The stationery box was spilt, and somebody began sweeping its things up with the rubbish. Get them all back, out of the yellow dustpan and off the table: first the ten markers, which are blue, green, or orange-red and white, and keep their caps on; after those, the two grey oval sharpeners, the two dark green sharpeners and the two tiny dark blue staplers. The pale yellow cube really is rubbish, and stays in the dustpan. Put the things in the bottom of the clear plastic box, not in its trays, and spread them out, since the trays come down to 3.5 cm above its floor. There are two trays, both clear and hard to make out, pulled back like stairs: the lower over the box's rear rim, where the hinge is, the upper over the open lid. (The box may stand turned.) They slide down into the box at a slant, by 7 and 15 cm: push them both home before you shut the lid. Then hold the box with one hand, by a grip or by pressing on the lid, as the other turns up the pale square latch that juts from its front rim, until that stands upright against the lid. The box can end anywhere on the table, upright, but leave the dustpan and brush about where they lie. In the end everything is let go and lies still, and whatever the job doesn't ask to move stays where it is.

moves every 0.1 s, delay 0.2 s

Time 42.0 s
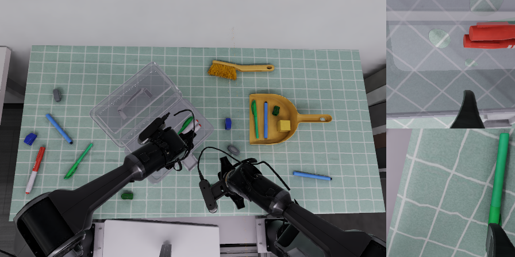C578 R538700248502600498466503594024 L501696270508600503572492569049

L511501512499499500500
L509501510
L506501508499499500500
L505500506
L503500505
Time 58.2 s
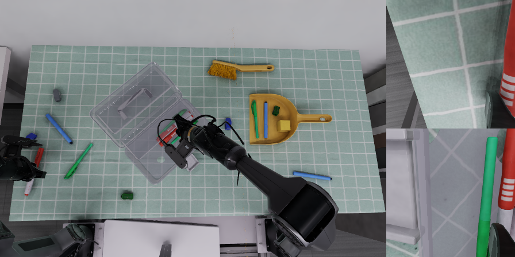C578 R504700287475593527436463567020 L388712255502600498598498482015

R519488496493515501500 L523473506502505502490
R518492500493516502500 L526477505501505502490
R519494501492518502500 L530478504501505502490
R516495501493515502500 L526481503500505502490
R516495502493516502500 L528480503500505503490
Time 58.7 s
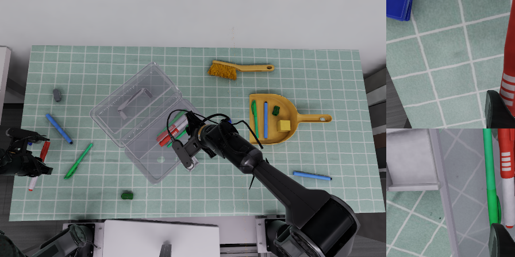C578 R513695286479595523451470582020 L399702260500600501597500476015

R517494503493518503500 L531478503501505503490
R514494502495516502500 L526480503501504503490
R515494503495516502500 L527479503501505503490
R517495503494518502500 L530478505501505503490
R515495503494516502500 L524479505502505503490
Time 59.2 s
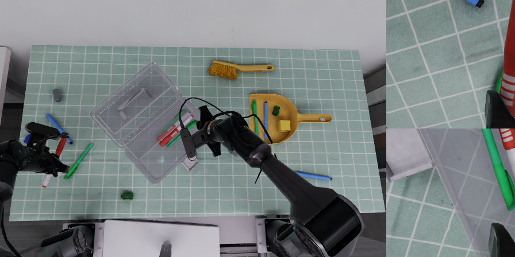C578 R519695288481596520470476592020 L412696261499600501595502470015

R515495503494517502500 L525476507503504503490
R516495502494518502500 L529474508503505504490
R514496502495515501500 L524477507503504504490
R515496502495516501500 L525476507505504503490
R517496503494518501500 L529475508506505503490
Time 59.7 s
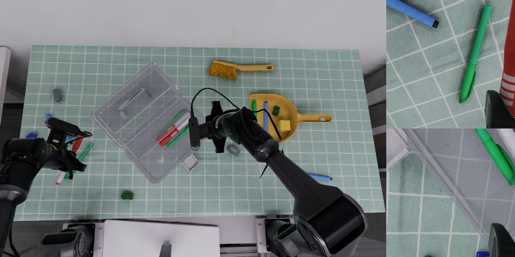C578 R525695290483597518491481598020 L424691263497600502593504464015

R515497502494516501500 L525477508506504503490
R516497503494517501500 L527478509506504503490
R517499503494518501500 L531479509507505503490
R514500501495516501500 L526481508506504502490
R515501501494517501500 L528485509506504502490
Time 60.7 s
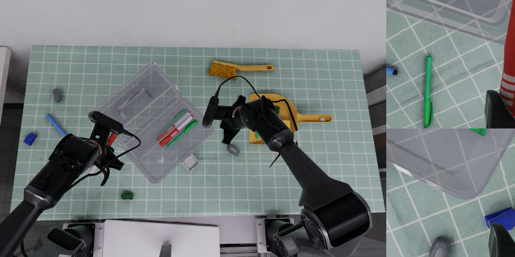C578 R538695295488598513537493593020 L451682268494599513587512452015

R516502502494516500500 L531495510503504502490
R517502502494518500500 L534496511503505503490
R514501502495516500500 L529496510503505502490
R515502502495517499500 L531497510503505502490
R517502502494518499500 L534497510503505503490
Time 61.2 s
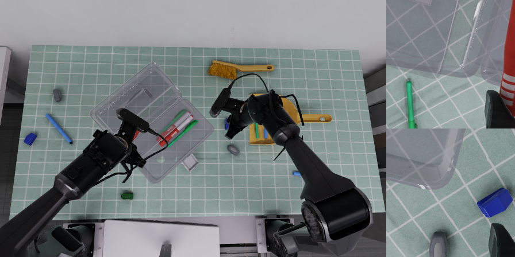C578 R544696296490599510555497583020 L464683271493599515583514446015

R515502501495516499500 L530496510503504502490
R517502502495517499500 L531496510504505502490
R518502503495518499500 L534496510505506501490
R516502502495515498500 L530495509505505501490
R517502502495516498500 L532496510505505501490
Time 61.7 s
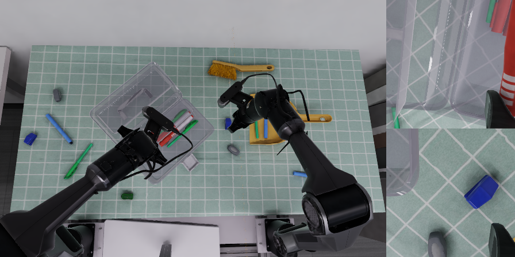C578 R550697298492599507575502566020 L479686274492598517579516440015

R518502502495518498500 L536498511505505501490
R517501501495516498500 L530497510504504501490
R518501502495517497500 L530502509503504502490
R519502502495517497500 L530505510503505503490
R517502502496515497500 L526504509503504503490
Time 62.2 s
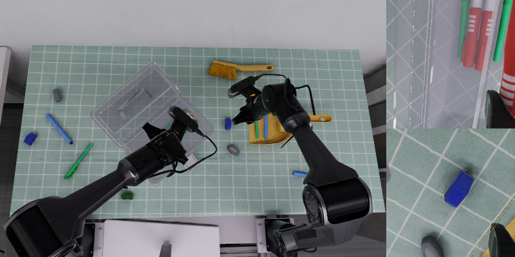C578 R556698300493600504587504549020 L491688277492598520575519436015

R516502501496514497500 L522505508503504503490
R515501501497513497500 L519504507502503502490
R514500500497512498500 L518504507502502502490
R512500500497510498500 L515502506503502501490
R510500499497508498500 L512500505503502501490
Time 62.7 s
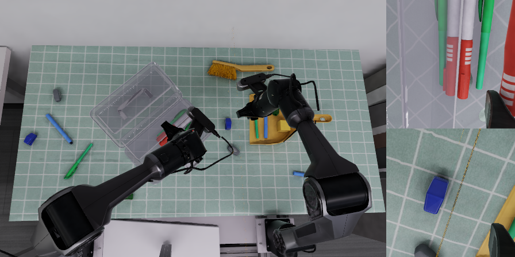C578 R561699301496600501595503531020 L501695279490598520571521432015

R507500498497505498500 L508496505503502501490
R508500498497506498500 L507493506
R510500499497508497500 L506492506502502499490
R512500500497509497500 L505492505501502500490
R512500500497510497500 L505493505500503500490
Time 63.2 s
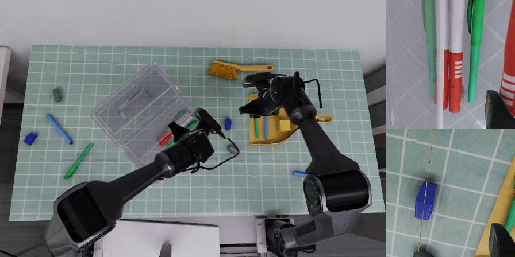C578 R564699302497600500598503520020 L505698279489597520569522431015

R512501500497510497500 L504493504
R510500499497507498500 L503493503
R507500498498504498500 L501492503
R505499497498502498500 L501492503
R504499497 L501491503
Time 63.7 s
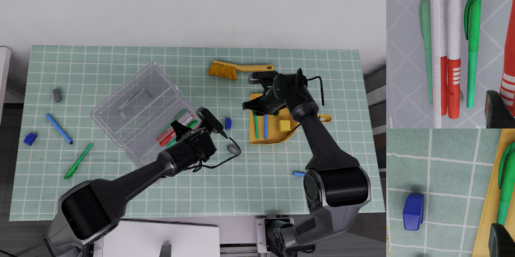C578 R567700303498600499600502510020 L506699280489597520568522430015

R504499497 L501491503
R503499497 L500493503
R503499497 L500495502
R502500498 L500497501
L500497501
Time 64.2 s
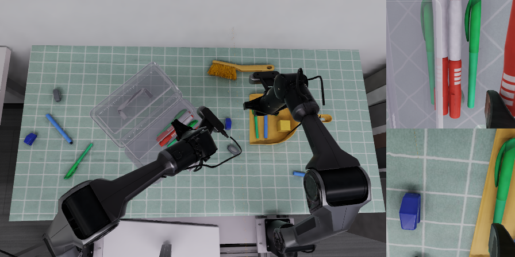C578 R567700302499600497600501509020 L506697281489597520567522429015

L500498501
hold
hold
R500511502500500500511 L498509502499499502490
R500521503500500500511 L496520504497499504490
R500528504500500500506 L495527505497498505490
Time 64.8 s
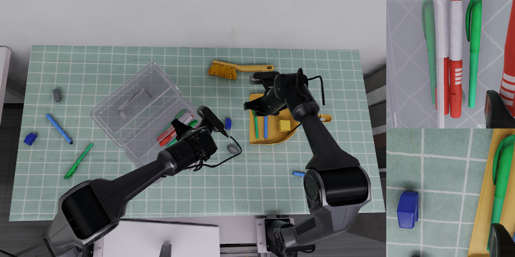C578 R568700302500600497600500509022 L506697281489597520567522429015

R500528504 L495530504497498506490
R500525503 L497526504497499505490
R500516502 L499517503498499503490
R500513502 L499514503
R500512501 L499514502
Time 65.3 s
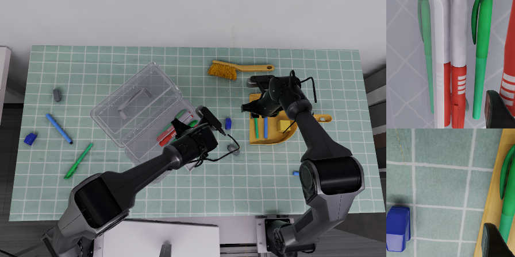C578 R568709303500600495600500508030 L504706282483597516567523430015

R500513501 L499514502
R500513500 L499515502
R499513500 L499515502
R499512500 L499516502
R499511500 L499516501
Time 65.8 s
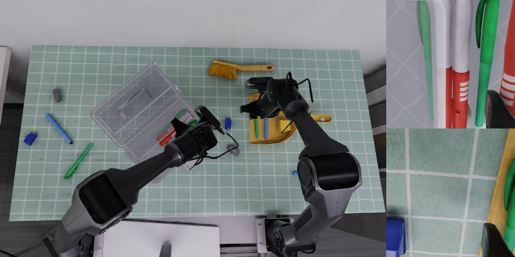C578 R568713303500600495600500508030 L504708283482597515568523430015

R499508500 L498513500
R499506500 L498510500
R499504499 L498508500
R499504499 L499508500
R499504499 L499508500
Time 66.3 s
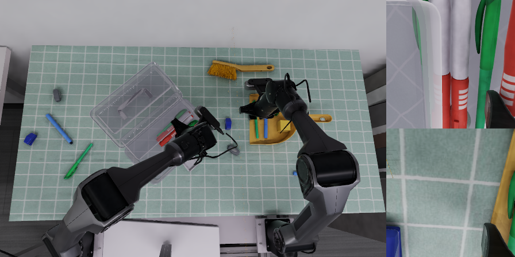C578 R568715303500600495600500508030 L504711283482597515568523430015

R499503500 L499508500
R499502500 L498507500
L499504500
hold
hold
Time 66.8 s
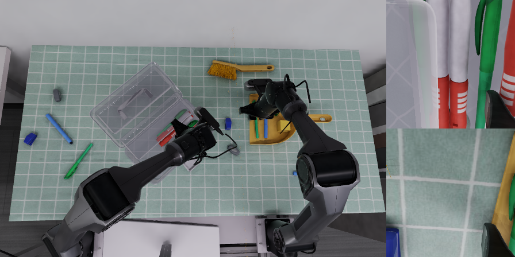C578 R568716303500600496600500508030 L504712283482597515568523430015

hold
hold
R499500500500500500469 L500500500500500500514
R499500500500500500469 L500500500500500500509
R499500500500500500484 L500500500500500500505
R500500500500500500490
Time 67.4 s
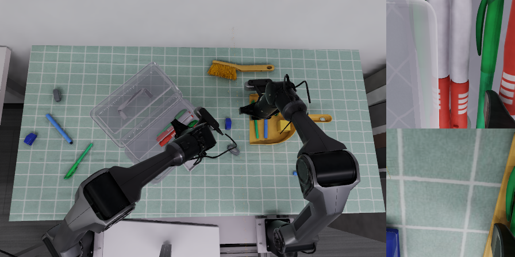C578 R568716303500600496600500508013 L504713283482597515568524430020

R500500500500500500490
R500500500500500500490
R500491499 L501487497502501498500
R499482499 L502474495504501497500
R494470497500502501490 L501456492506501494500
R489459496501505501490 L501441490507501492500
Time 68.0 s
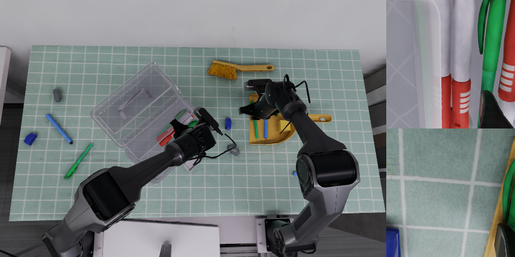C578 R568715303500600496600500508011 L503711283482597516568524430023

R482462494501508501490 L489445491505500493500
R476471493501511501490 L477455491503499494500
R473478491501512501490 L467464491501498496500
R481484493501510500490 L474476494
R481485493500510500490 L472481494499498498500
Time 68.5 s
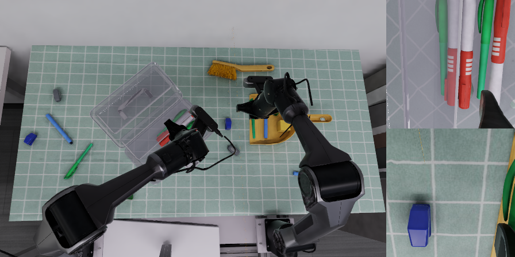C578 R561705301500600497600500499011 L499692280492597523570522432023

R480486491500510500490 L466485492497498499500
R478486490500511500490 L459485490496497499500
R483487493501509500490 L469487492497498498500
R483487493501509500490 L468488492497498498500
R481486491500510500490 L464488490497498498500
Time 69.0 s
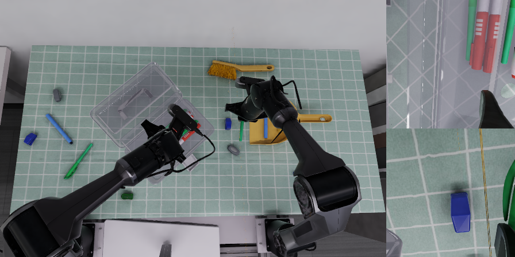C578 R553702298499600497599500487011 L487686278492597522573521435023

R479485490500512500490 L459488489496497498500
R483486492500509500490 L468490492497498498500
R482486494501509500490 L468491491497498498500
R480485493501510500490 L464491490497498498500
R478484493501512501490 L459491489497497498500
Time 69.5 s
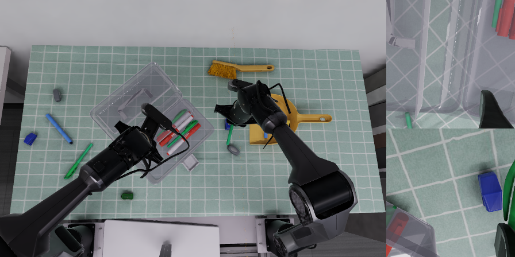C578 R544700293499600497596500474011 L472682275494598519576517437023

R483486494501509501490 L468492491498498498500
R483487494501509500490 L468498490496498499500
R480488493501510500490 L465503488494498499500
R477488492501512500490 L460506487493497499500
R482489494501509500490 L469504489494498499500
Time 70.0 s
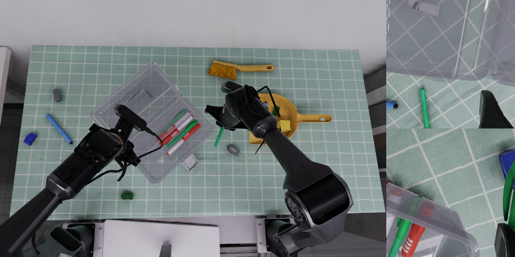C578 R536698290499600497593500462011 L459681273495599516579514440023

R483491494501510500490 L471508490494499499500
R482492493501510500490 L470514489493499499500
R479493492501512500490 L465518488492498499500
R483493494500509500490 L474514491494499498500
R483495494500509500490 L475513493497499497500
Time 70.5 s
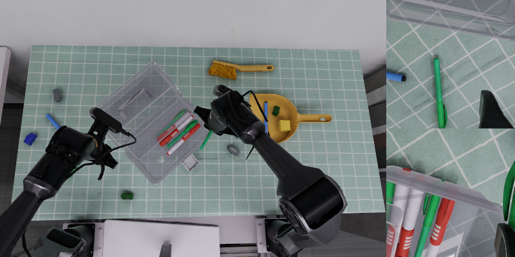C578 R526696287498600499586501449011 L442686268493600504582508443023

R482498493500510500490 L473515494498499496500
R480499492499512499490 L470518494498498496500
R483498493500509499490 L476514495499499497500
R485498495500508499490 L481513496500499497500
R488499495500507499490 L484513497
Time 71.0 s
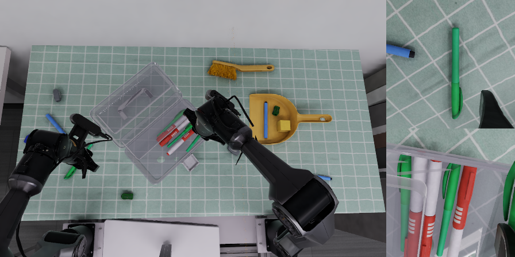C578 R518696284498600500579501439011 L430693265495600499584503446023

R489499496500507500490 L486513497500499497500
R491498497500506500490 L488512498
R492498499500505500490 L491511498
R493497499500504500490 L493509498
R495497499500503499490 L495508498499500498500
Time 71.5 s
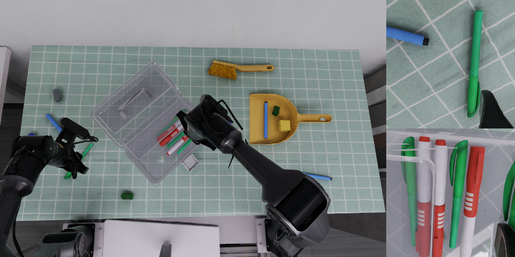C578 R512697281498600500573501432011 L422698264497600500585502447023

R495497499 L495507498
R496498499500503499490 L496507498
R497498499 L496507498499499498500
R498497500 L498506498
R499497500 L500504498
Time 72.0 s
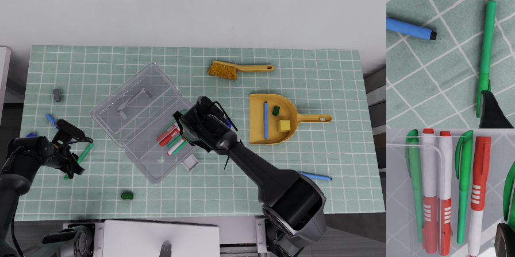C578 R510697280498600500571501430011 L420700264498600499585502448023

R500496501 L501502499
R502496501 L502502499
R502496501 L502502499
R502497500 L502502499
R502497500 L502501499
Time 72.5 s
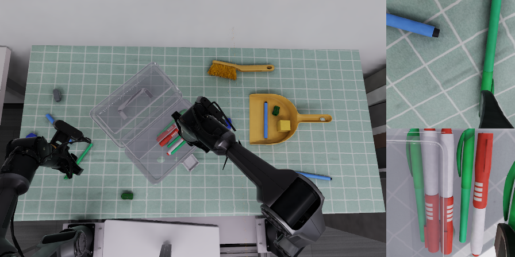C578 R509697280498600500570502429011 L419701263498600499586501448023

R502497500
R501498500
hold
hold
hold
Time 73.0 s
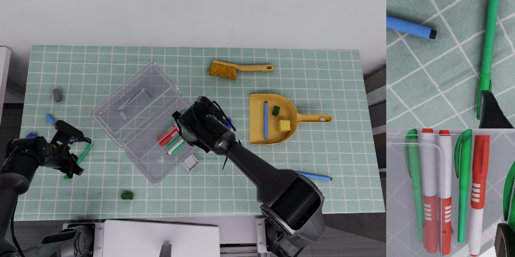C578 R510697280499600500570501429011 L419701263500600499586500448023

hold
R499507503 L499511500499500500515
R498515507500501501490 L499522501499500500515
R498520507 L499527502500500500508
R498520507 L499525502
R500518506 L499521503
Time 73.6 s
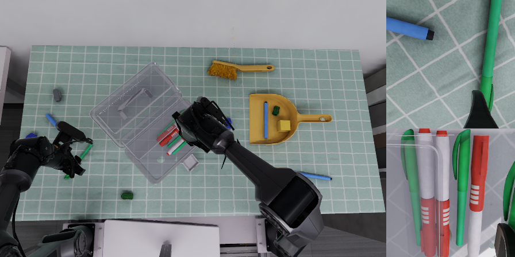C578 R510700280500600499570499429011 L419707263500600497586498448037

R502514504 L499513503
R502513503 L499510503
R502512502 L499509502
R502512502 L500509501
R502512502 L500509501
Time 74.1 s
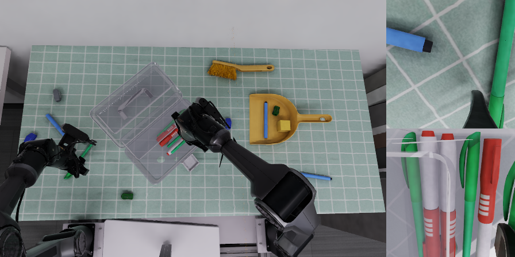C578 R509704281499600499570500428011 L419714263500600498586499448037

R502511502 L500509501
R503511502 L499509502
R503511502 L499508501
R503509502 L500505501
R502507502 L500502501
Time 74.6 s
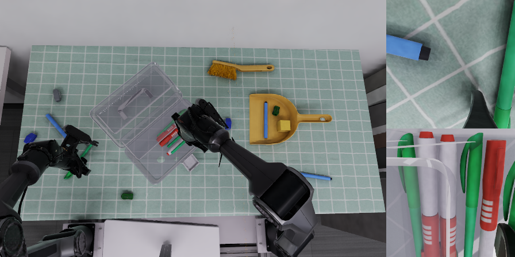C578 R509707282499600499570500428011 L419717263500600498586499448037

R502505502 L500502501
R502504501 L499502501
R502504501 L499502501
R502504502 L500502501
R502503501 L500502501
R501502500 L500502501
